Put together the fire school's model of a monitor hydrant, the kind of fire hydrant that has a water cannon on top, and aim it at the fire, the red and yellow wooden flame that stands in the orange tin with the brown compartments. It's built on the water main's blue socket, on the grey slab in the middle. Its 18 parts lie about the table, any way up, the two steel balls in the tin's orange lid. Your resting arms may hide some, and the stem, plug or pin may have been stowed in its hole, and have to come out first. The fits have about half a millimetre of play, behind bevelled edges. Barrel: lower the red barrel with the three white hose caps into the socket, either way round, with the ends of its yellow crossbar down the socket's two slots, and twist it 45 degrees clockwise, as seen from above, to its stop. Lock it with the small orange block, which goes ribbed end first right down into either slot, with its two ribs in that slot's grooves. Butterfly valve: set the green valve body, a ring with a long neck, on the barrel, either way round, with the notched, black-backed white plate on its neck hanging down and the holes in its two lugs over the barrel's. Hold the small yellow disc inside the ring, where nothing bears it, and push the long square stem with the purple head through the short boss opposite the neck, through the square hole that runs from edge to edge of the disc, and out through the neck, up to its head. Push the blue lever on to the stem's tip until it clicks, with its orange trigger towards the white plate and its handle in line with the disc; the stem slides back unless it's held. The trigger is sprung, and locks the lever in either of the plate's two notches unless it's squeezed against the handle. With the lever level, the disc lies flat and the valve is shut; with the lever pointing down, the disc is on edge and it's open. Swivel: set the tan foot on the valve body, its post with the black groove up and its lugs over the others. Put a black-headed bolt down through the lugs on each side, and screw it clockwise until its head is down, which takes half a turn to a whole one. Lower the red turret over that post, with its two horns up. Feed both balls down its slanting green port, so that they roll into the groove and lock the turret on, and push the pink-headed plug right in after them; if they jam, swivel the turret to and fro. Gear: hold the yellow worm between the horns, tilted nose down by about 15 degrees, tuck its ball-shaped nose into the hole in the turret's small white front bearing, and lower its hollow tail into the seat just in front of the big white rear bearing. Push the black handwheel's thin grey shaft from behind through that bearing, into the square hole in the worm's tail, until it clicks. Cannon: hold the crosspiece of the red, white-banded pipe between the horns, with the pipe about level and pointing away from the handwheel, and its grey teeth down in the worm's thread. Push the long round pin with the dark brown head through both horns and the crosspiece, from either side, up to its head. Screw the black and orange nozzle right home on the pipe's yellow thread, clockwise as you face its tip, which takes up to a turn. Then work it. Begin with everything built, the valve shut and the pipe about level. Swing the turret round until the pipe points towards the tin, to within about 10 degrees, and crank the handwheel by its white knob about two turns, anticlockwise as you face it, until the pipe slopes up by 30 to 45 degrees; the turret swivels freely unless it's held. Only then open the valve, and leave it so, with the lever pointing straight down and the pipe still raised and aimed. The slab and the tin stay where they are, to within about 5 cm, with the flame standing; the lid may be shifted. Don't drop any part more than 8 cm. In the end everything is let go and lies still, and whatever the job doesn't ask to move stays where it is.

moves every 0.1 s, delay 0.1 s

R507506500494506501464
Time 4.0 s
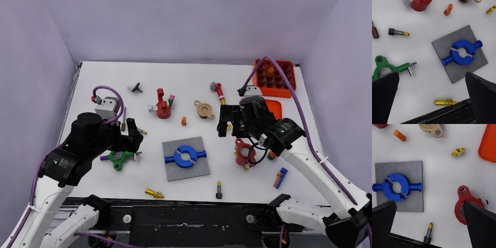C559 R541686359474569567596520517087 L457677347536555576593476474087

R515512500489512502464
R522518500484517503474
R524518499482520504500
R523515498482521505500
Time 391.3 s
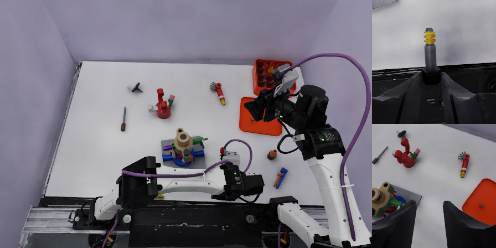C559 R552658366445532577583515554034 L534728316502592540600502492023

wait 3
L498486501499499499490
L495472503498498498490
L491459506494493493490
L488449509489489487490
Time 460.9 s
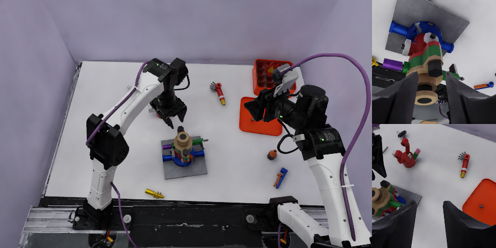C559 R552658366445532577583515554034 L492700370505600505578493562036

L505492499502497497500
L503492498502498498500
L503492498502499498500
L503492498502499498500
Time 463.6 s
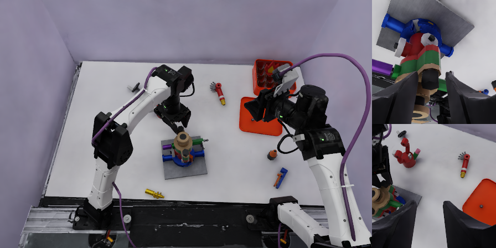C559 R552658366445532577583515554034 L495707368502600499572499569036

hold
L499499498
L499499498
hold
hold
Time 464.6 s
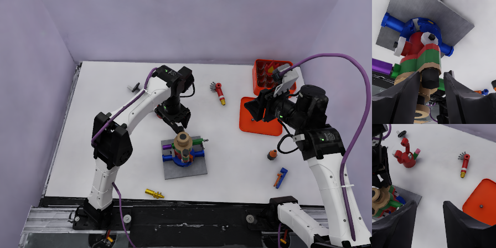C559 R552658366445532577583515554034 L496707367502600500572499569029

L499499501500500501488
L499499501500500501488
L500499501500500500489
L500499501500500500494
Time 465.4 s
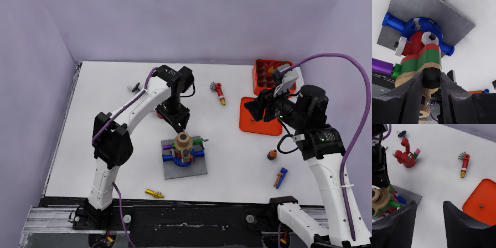C559 R552658366445532577583515554034 L496706367501600499573500568021

L500500502501527500500
L500500501501530500500
L500500501501531500500
L498500501501532500500
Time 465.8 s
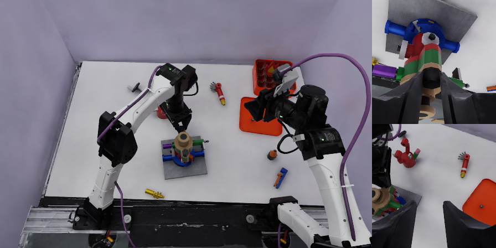C559 R552658366445532577583515554034 L497707368501600499587500550021

L498500501501532500500
L497499500501530500500
L497499500500528500500
L496499499500527500500
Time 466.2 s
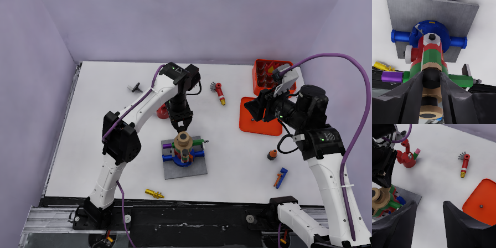C559 R552658366445532577583515554034 L497707368501600498596500528021

L496499499500528501500
L498500500501528500500
L500500500501529500500
L499500500501524500500
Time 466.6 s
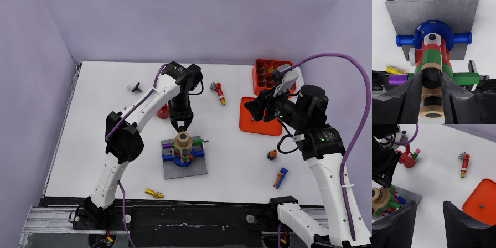C559 R552658366445532577583515554034 L498707368501600498599499512022

L499500500501519500504
L498500500501514500500
L499500500501512500500
L498500500501510500500
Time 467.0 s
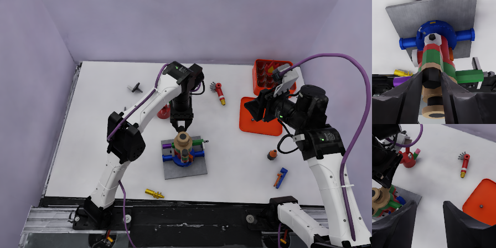C559 R552658366445532577583515554034 L498707368501600498600499503023

L498500500501510500500
L499500500501508500500
L498500500501507500500
L498500500500504501500
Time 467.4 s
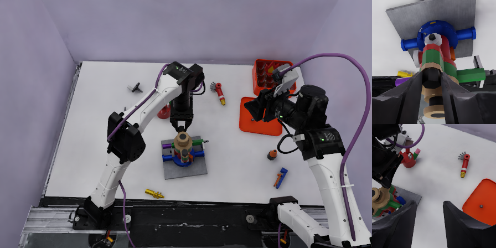C559 R552658366445532577583515554034 L498707368501600498600499496023

hold
hold
hold
R507508498495505500500 L499500500500499501514
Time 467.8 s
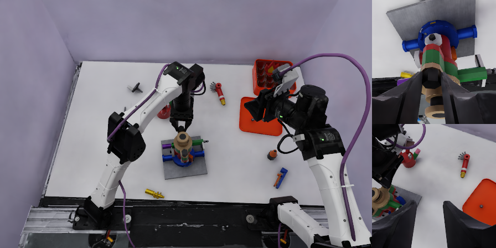C559 R552658366445532577583515554034 L498707368501600499600499493023

R515517496489510499500 L499500500500499501508
R523528493483514499500 L499493501505498496505
R529535491479517498500 L501487502510496492500
R533538489477519498500 L503480502514496487500
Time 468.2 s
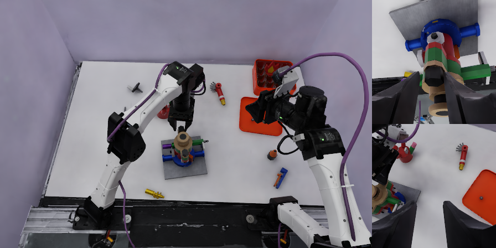C559 R555662365450538577586518547034 L497706367501600499599499489031

R535541488477520498500 L505471505517496484500
R535543487476519498500 L503466508517496482500
R536544486476519498500 L500466509516497482500
R526536488481514499500 L501477510511497485500
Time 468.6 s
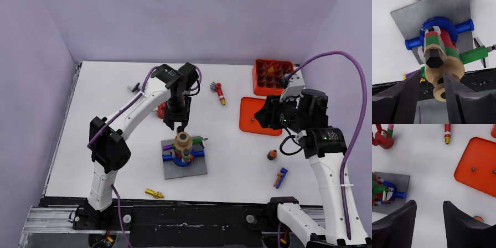C559 R564671363464554576593523528034 L495698365510599511599491488030

R525538487481514499500 L495476510512497484500
R526541485480514499500 L489473510514498481500
R523536488483512499500 L490478507511498483500
R525539487481514499500 L489469508515500481500
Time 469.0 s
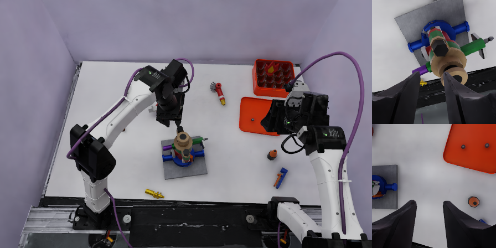C559 R572680360474566571596524512034 L490692365519596521598483486030

R525540485480514500500 L490467510518501480500
R522534486483512500500 L493479507514501483500
R525538485481513500500 L489477508516501483500
R525539483480513499500 L490473510519503483500
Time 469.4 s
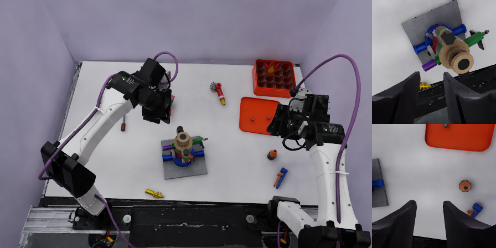C559 R579688358483576563597524497034 L483684364530589534595475482030

R521535485483511500500 L493479510516503485500
R523538483481513500500 L490475510519503485500
R524539481480513500500 L490473510521503485500
R521534483483512500500 L492479509517503487500
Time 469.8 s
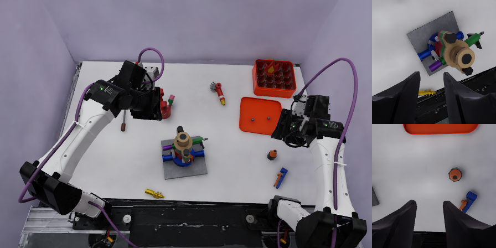C559 R584696356489583555596523486034 L478678364538582544592470476030

R522538481481512500500 L490475509520503488500
R522539480480512500500 L490472511522504488500
R519533482482511500500 L492480510518504489500
R521537480481512501500 L489476509520504490500
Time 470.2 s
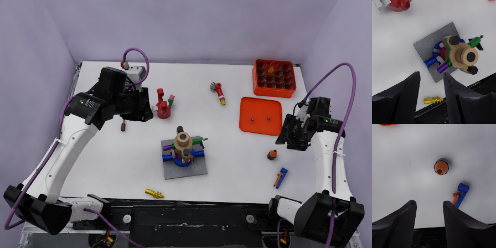C559 R590705353494590543594520473034 L471673363543571555590470469030

R521538479480513501500 L489474510523505491500
R519533480483511501500 L492479509520504492500
R517534482483511500500 L492478508520504492500
R514530483485509500500 L495477509519505493500
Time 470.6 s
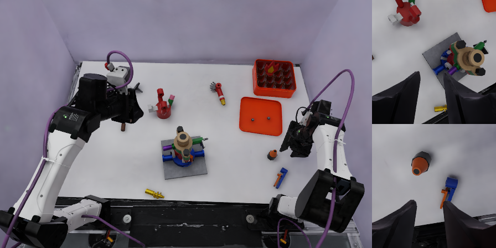C559 R597716349497596526590514459034 L464668363546559567589474462030

R513528485486509500500 L494481510518504494500
R512526484486509500500 L496482509516504494500
R508522485488508500500 L498483509515504494500
R505518486490507500500 L499484508514504495500
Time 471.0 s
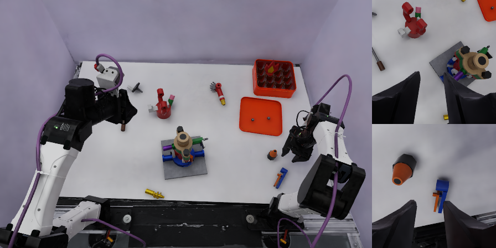C559 R601723348498599517587510453034 L460664363547550572588478458030

R503516486491506500500 L500486508513504495500
R503515486491505500500 L501487508512504495500
R502515486491505501500 L501487508512503495500
R502514485491505501500 L501488508511503495500
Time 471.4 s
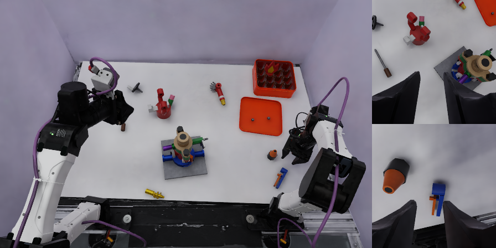C559 R602727347499599512586507449034 L457662363548543576587483454030

R502514485491505501500 L500488507511503495500
R501511485492504501500 L502489507509503495500
R500508487493504500500 L504490507507503495500
R499506487494503500500 L506492507506503495500
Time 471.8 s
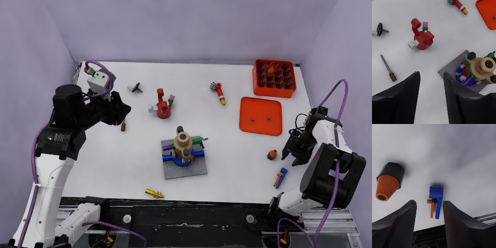C559 R603729346499600509585506447034 L456660363548539578587486453030

R499505487494503500500 L506494507505502495500
R499505487494503501500 L506494507504502495500
R499505487494502501500 L505494507504502494500
R498504488494502501500 L505494507504502495500
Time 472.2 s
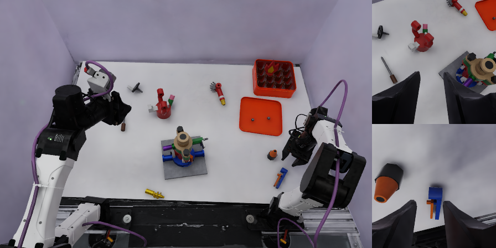C559 R603730346499600508584505446034 L456660363549537579587487452030

R498503490495501501500 L504493506503501495500
R499501493497501501500 L503493504503500497500
R499500495 L501494503
R499500497 L500497502
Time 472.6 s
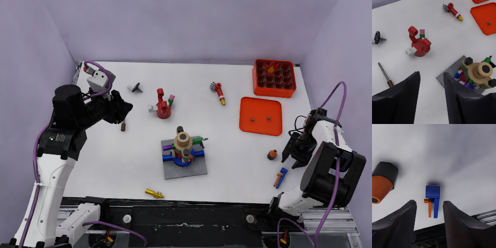C559 R603731344499600505583503444034 L457658364552533579585485450030

hold
hold
L499502500
L499502500
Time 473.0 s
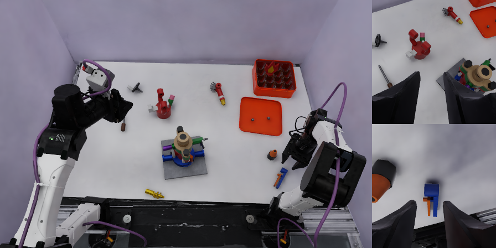C559 R603731343499600504583503444034 L457658365552531579585485450030

L499502500
L499502500
L499502500
L499502500
L499502500
R500506501501500499500 L499502500
R501513502502500498500 L499502500
R501512502502501498500 L499502500
R502512504503501497500 L500502500
R502511505503501497500
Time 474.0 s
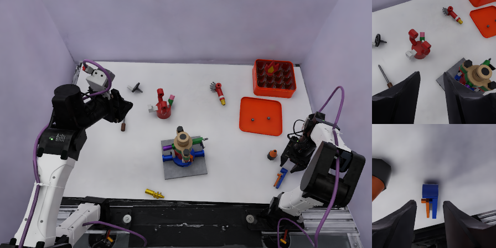C559 R602734341498600502583503444034 L457658365552532579585485450030

R501513503502500498500
R501510504
R501508504
R501508503
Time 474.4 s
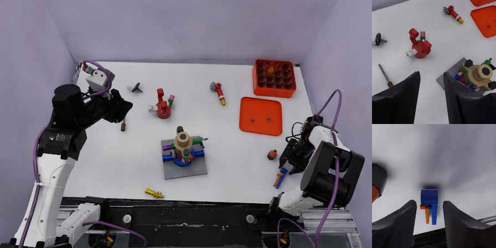C559 R601737341499600503582503443034 L457658365552532579586485450030

R499509501500500499500
R499508500
R500506502
R500504503
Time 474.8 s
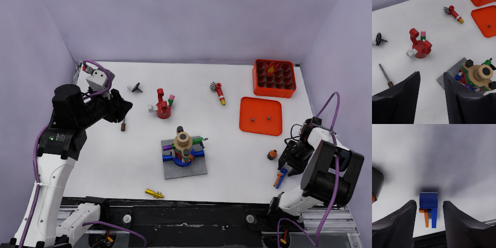C559 R601739339498600502582503443034 L457658365551532580586485451030

R501502504
R501502505
R501502504
R501502504
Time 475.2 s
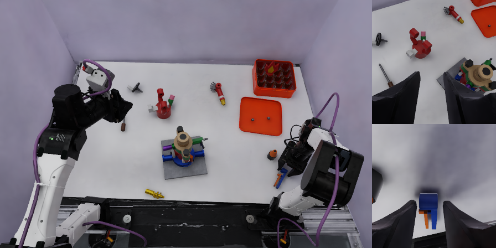C559 R601739339498600502582503443034 L457658365551532580586485451030

R501501503
R501501502
hold
hold
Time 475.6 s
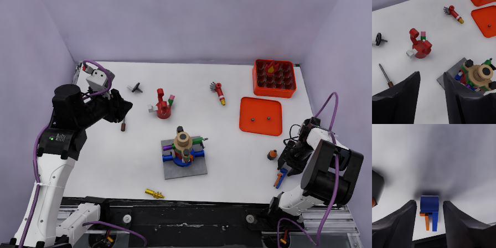C559 R601740340499600503582502443034 L457658365551532580586485451030

R500500500500500500466
R500500500500500500466
R500500500500500500479
R500500500500500500478
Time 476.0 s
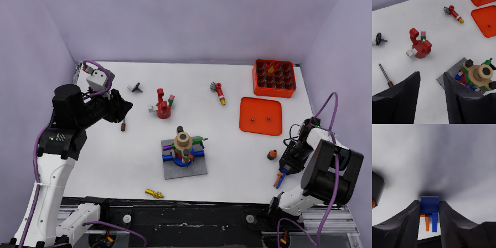C559 R601740340500600503582502443022 L457658365551532580586485451030

R500500500500500500478
R500491499
R500482499
R500469499
R501456502
R502461504
R500473501
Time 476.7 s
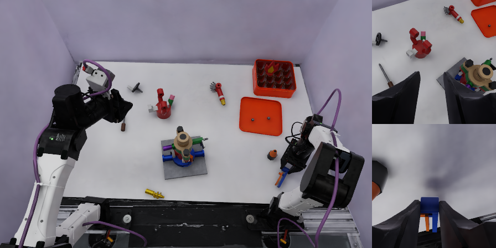C559 R601734341500600503582502443022 L457658365551532580586485451030

R498486496
R498491496
R500491500
R501492502
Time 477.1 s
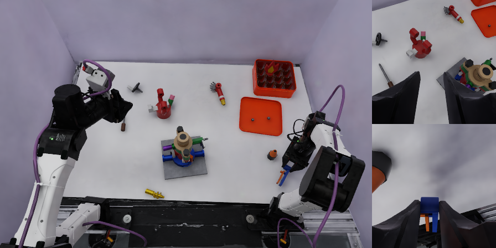C559 R601731340499600502582502443022 L457658365551532580586485451030

R501492503
R502493503
R501495502
R500498501
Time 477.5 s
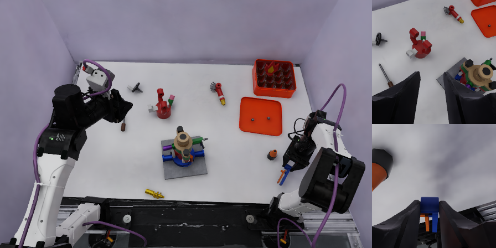C559 R601729340500600503582502443022 L457658365551532580586485451030

hold
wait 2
R496488501
R491474501
R483462501
